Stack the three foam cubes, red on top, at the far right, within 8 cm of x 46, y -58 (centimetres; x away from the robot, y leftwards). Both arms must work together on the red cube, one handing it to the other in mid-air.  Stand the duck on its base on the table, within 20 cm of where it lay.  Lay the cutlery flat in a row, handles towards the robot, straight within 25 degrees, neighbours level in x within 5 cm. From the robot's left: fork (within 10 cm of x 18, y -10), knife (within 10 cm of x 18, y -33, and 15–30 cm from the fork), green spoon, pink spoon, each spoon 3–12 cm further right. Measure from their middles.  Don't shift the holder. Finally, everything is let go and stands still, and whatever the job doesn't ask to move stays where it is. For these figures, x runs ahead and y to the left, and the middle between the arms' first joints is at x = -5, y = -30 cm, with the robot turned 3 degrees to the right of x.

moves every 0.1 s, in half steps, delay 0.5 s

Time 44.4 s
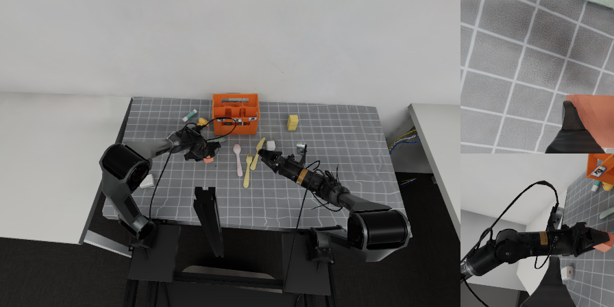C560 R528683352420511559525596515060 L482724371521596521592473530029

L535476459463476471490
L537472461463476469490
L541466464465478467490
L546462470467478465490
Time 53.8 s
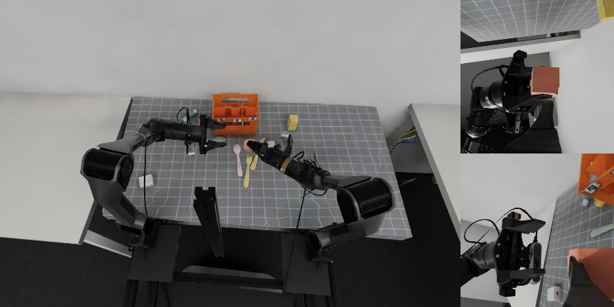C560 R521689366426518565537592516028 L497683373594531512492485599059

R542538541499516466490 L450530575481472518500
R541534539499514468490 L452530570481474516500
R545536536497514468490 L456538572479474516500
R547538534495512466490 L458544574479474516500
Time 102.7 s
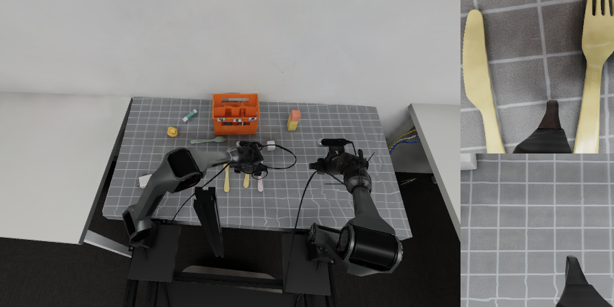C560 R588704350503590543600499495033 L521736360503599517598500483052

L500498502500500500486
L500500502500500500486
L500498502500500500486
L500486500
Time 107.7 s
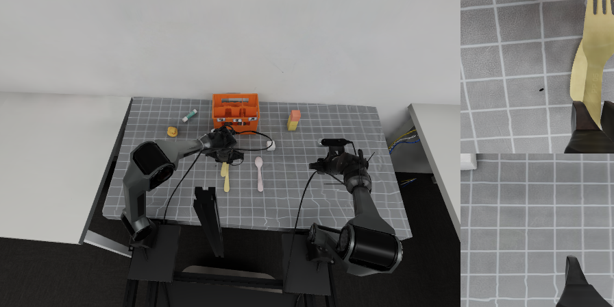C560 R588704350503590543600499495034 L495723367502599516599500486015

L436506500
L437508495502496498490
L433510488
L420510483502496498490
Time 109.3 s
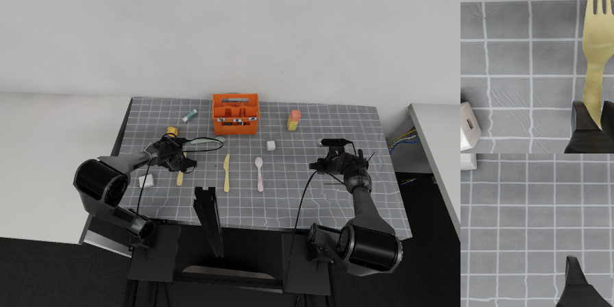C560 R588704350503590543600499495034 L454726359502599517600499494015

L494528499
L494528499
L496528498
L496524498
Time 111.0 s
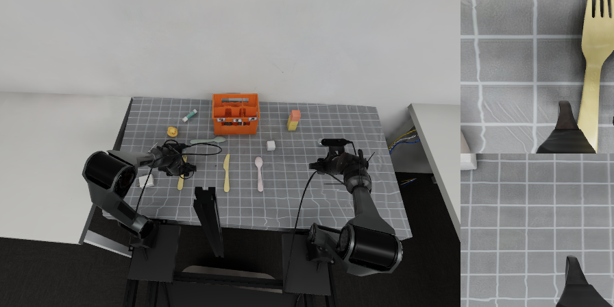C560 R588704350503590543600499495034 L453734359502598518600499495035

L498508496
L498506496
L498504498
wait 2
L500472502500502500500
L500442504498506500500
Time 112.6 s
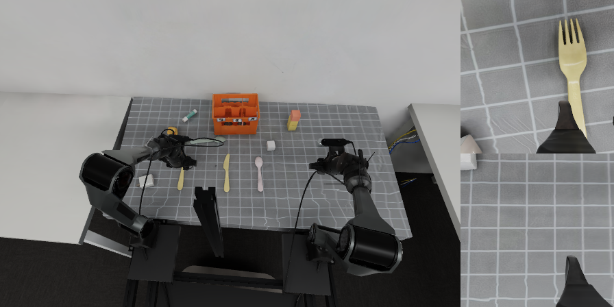C560 R588704350503590543600499495034 L456727365507599513596497472035

L530484542501550486500
L530484542503550484500
L530482542505550484500
L530482542506550481505
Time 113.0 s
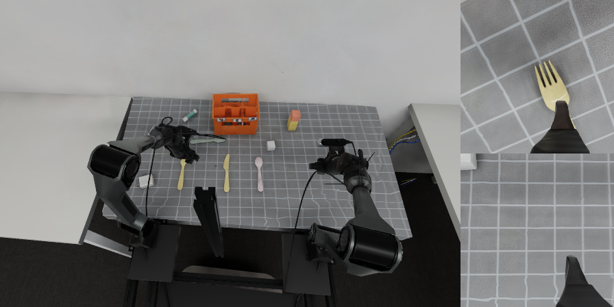C560 R588704350503590543600499495034 L460726372514599507585492447040

L530480542508548481505
L530480542512548481500
L528478542514548481500
L528476542516548481500
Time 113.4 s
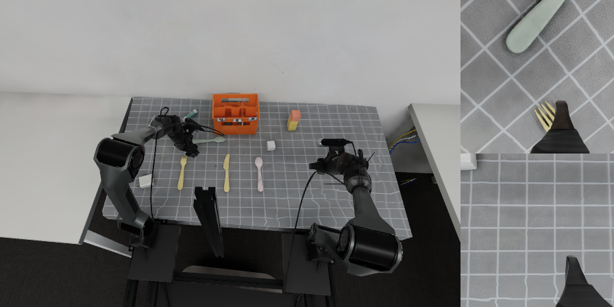C560 R588704350503590543600499495034 L464725379523597504566487426040

L526474542516546481500
L526474542518546478500
L524474542520544478500
L518478527515530485500
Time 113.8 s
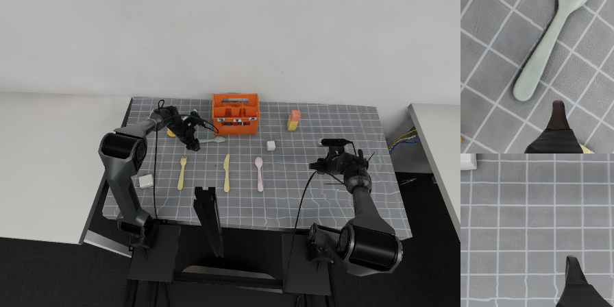C560 R588704350503590543600499495034 L468723387534594503544487411044

L516494519513524487505
L515506515509520489505
L513506513507518489500
L509506511505512494500
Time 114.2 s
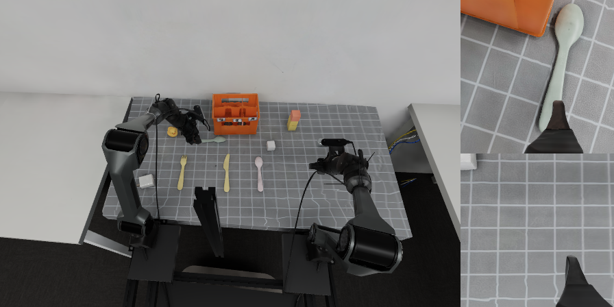C560 R588704350503590543600499495034 L471721395544590503520494402044

L509506507504506496500
L508506505
L506506505
L506508505
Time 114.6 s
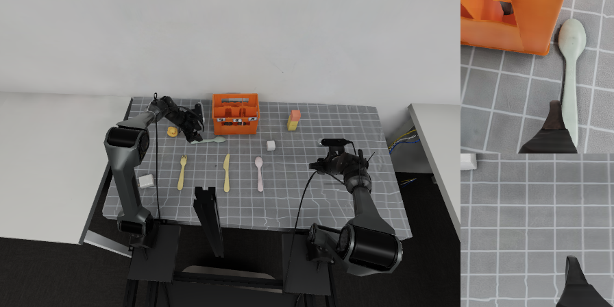C560 R588704350503590543600499495034 L472723398548587502508498400048

L506510503
L506508499
L506504499
L506498497
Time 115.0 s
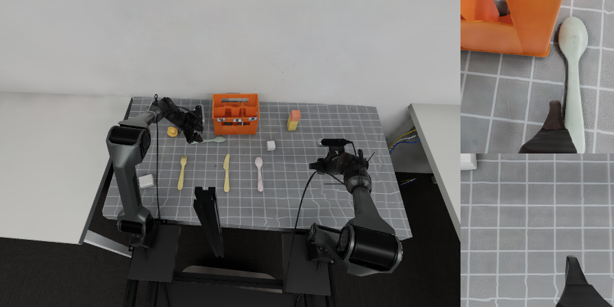C560 R588704350503590543600499495034 L472725398549587502506499400048

L506496499
L506496499
L506496499
L506494499
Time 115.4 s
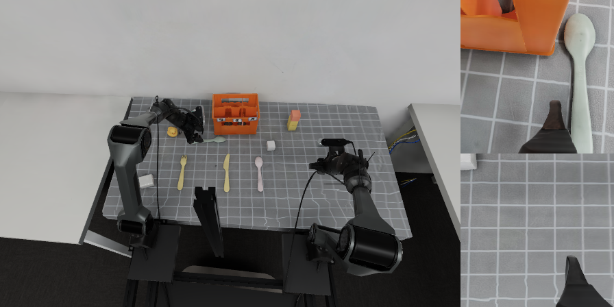C560 R588704350503590543600499495034 L473727399549587503506500400048

L506494499
L504496500
L504496500
L504496498
L504496498
L504496498
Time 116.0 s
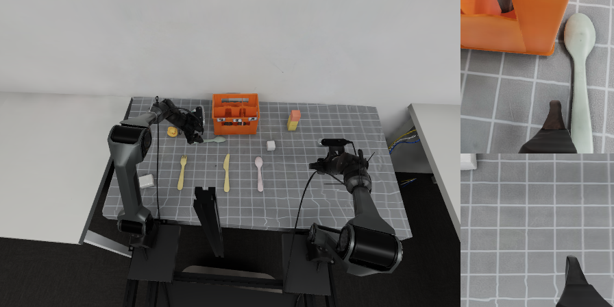C560 R588704350503590543600499495034 L473727399549587503506500400048

L504496500
L504512500
L504528500
L502536500500498498500
L502538498
L502528500
L502520500
L502512500
L502508500
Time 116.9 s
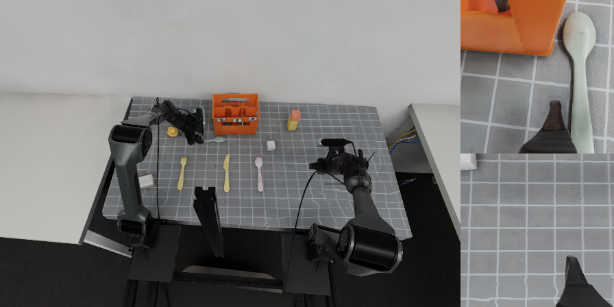C560 R588704350503590543600499495034 L473731398550587502506499400048

L502504500500500500460
L502502500500500500460
L502500500500500498466
L500500500500500498484
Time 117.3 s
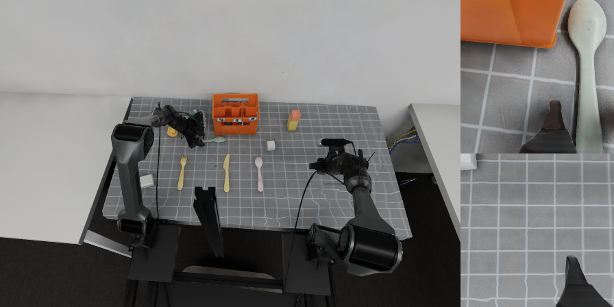C560 R588704350503590543600499495034 L473735398550586503507500400048

L500500498500500498484
L500500498500500500484
L500486498
L500474498
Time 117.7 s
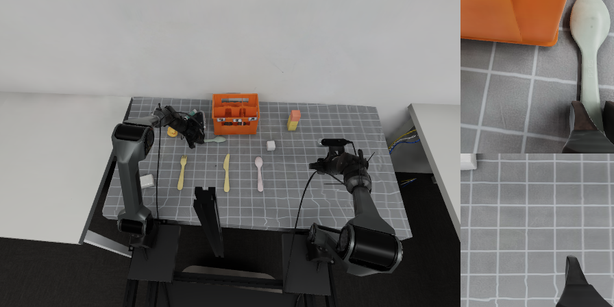C560 R588704350503590543600499495034 L473736399550586503507500400017

L500454498
L502438496
L502448496
L502466498
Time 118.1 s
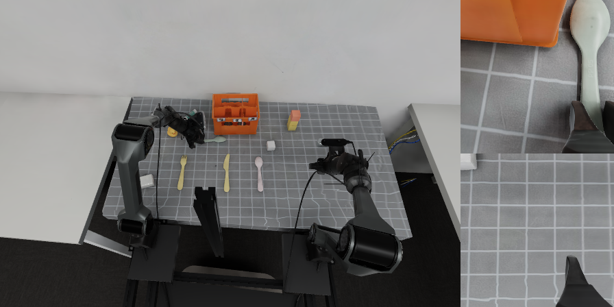C560 R588704350503590543600499495034 L473736399551586504507500400017

L502480500
L502484500
L502484500
L502484500
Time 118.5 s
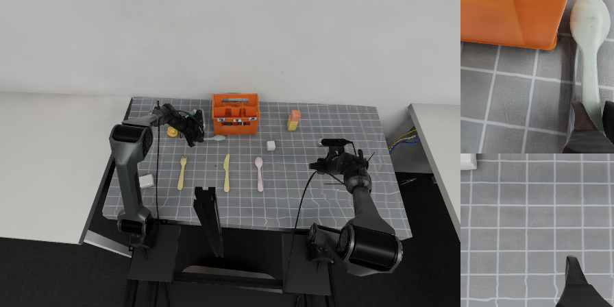C560 R588704350503590543600499495034 L473730399550587504508500400017

L504484500
L504484500
L502486500
L502488500
L502488500
L502488500
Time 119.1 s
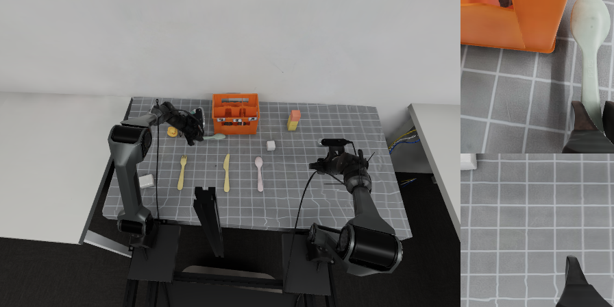C560 R588704350503590543600499495034 L473729398550587504508500400017

L502488500
L502488500
L500492500
L500496500
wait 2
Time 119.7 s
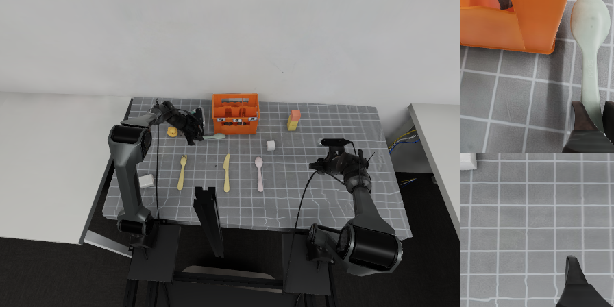C560 R588704350503590543600499495034 L473729398550586504508500400017

L525486492495490506490
L551474484489480511490
L560470479487478513490
L564466478489474513490
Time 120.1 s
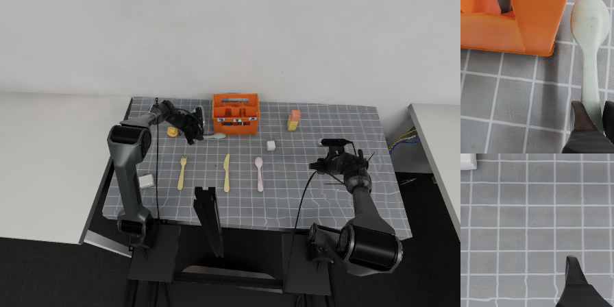C560 R588704350503590543600499495034 L473728398550586504507500400017

L564464476491470515490
L558466477493470513490
L566458474495466512490
L572452472497460510490
L575450467499454510490
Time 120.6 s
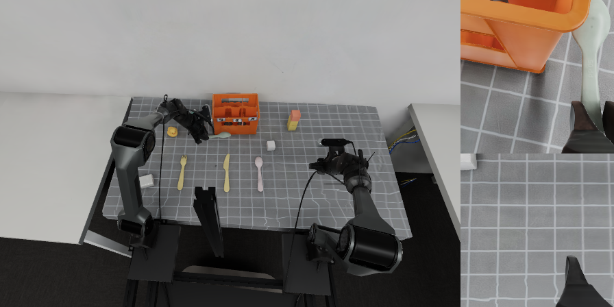C560 R588704350503590543600499495034 L481723396544590503518495402017

L573454464501452508490
L548472474502466504490
L542480472502466502490
L545484468504462502490
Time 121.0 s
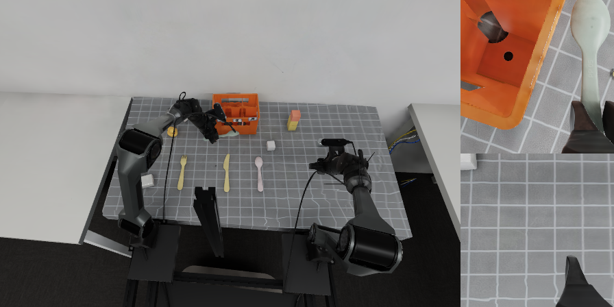C560 R588704350503590543600499495034 L492717391535593507536494407017

L549490460504452502490
L550494454504452502490
L542506452504450502490
L536518451504450502490
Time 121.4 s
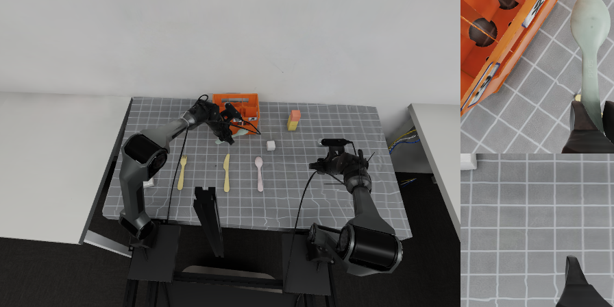C560 R588704350503590543600499495034 L502711385528595514556495417017

L525534446506450503490
L517546442506452505490
L513554443508452503490
L511556443510452503490
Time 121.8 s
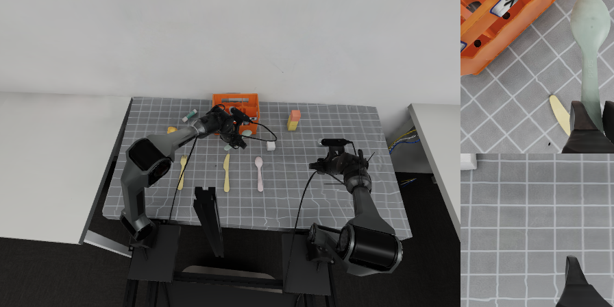C560 R588704350503590543600499495034 L509709378521595522576499435017

L511556443514454499490
L513552443518456496490
L515548444521458490490
L515546446521462488490
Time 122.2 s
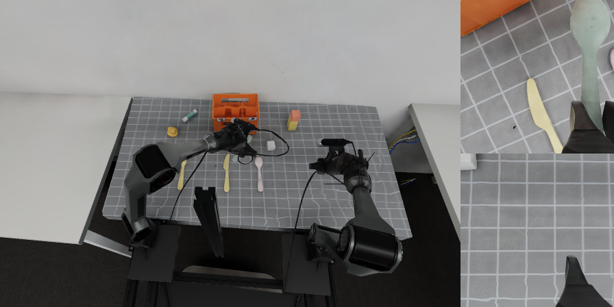C560 R588704350503590543600499495034 L513713369511594531591503459017

L509534463515476491490
L506540479510488495490
L503546490
L501552494502500500490
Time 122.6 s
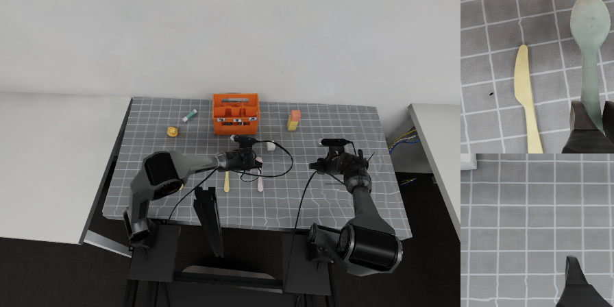C560 R588704350503590543600499495034 L516720360503590543599504485017

L505548492
L505542492500502500490
L505536492
L503534492
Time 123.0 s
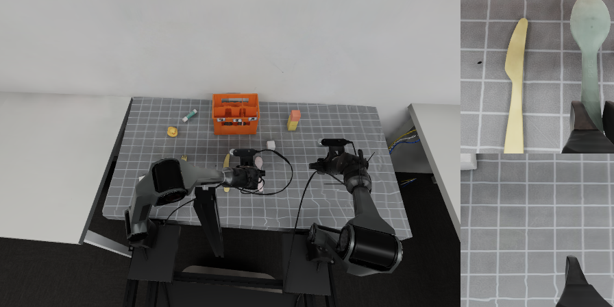C560 R588704350503590543600499495034 L516724356501587550600500498017

L503532492
L501532492
L501532492500506502490
L501528492500506502490
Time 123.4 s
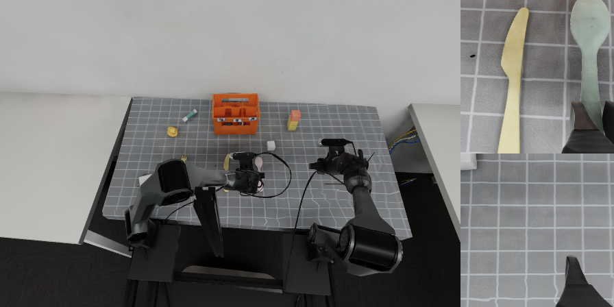C560 R588704350503590543600499495034 L517729356501586550600499499017

L501522492498506502521
L501518492498506502521
L501518492498506502515
L501518492
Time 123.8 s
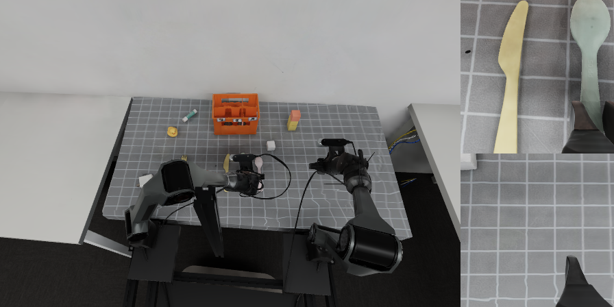C560 R588704350503590543600499495034 L517732356501586551600499500017

L499518492
L499516492
L499516492
L501516494
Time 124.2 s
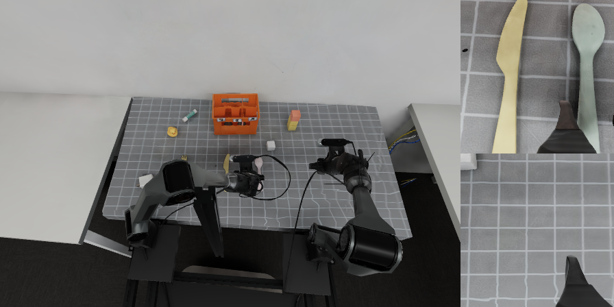C560 R588704350503590543600499495034 L517733356501586551600499499036

L501516494
L499516492
L499516494
L499516494
L501516492
L501516492
L501516492
L499516494
L499516494
L499514494
L499512494
L499512494
L500510496
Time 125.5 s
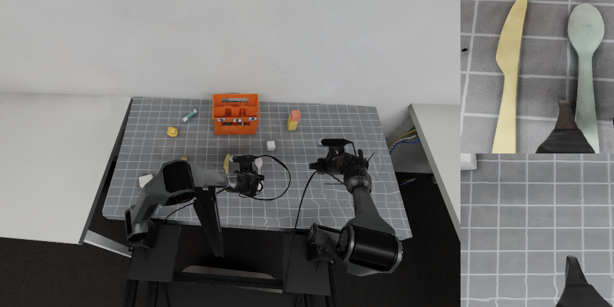C560 R588704350503590543600499495034 L517733356501586551600499499036

L502506496
L502506496
L500506496
L500506498
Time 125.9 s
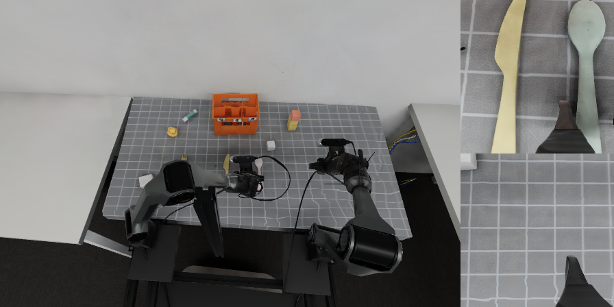C560 R588704350503590543600499495034 L517734355501586551600499498036

L500506498
L500506498
L500506498
L500506498
L500504498
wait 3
L494472503
L487442507498500500500
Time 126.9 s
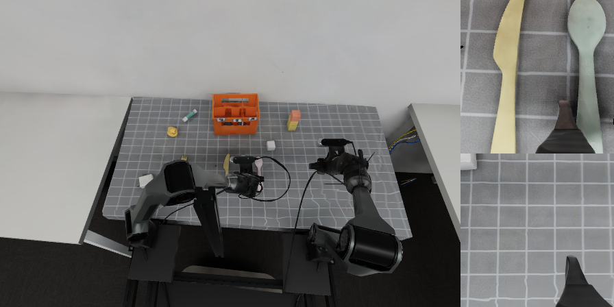C560 R588704350503590543600499495034 L517735355502586550600500497036

L464436523496498502500
L439444539492494505500
L424458549491492509500
L416468547489492509500
L415470541489494507500
L417470539490494505500
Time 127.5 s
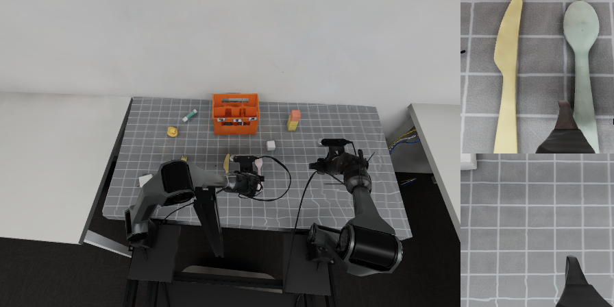C560 R588704350503590543600499495034 L517729355503587550600499495036

L442478525492496503500
L442478521492496501500
L434476522492498501500
L422474527490498501500
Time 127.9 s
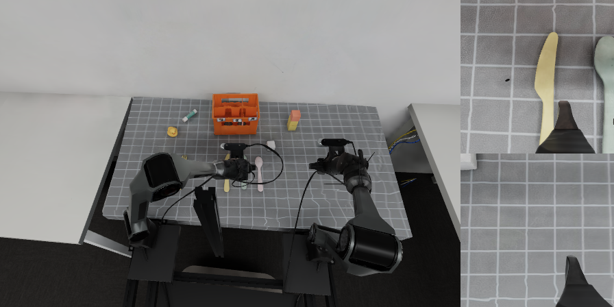C560 R588704350503590543600499495034 L505724363499589545600503497036

L444478521494498499500
L443478515494498499500
L435478512494498497500
L423474515492498497500
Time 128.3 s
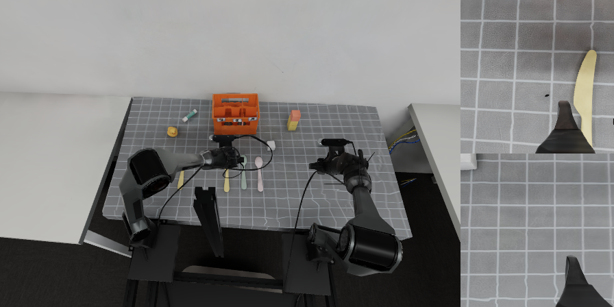C560 R588704350503590543600499495034 L494720368496591541600506498036

L445480513494498497500
L445480509496498494500
L436478503496498494500
L422474505496498494500
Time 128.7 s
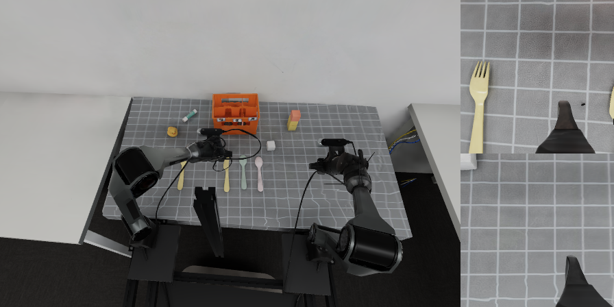C560 R588704350503590543600499495034 L483718371494593537600507498036

L444480505497500494500
L446480501497500494500
L438480497499500492500
L425476494499500492500
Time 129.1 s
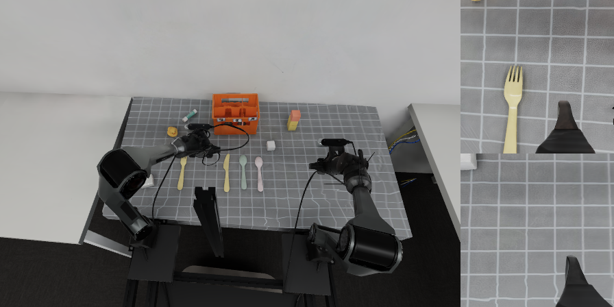C560 R588704350503590543600499495034 L472715372494594534600506499036

L448482496499500492500
L447482491501502492500
L440482485503502492500
L426478482505502492500
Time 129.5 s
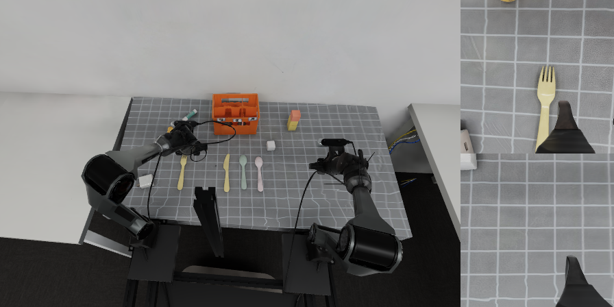C560 R588704350503590543600499495034 L460712372496595531600505498036

L449482488503500494500
L450482484505500494500
L444482479509500493500
L433482474510500495500
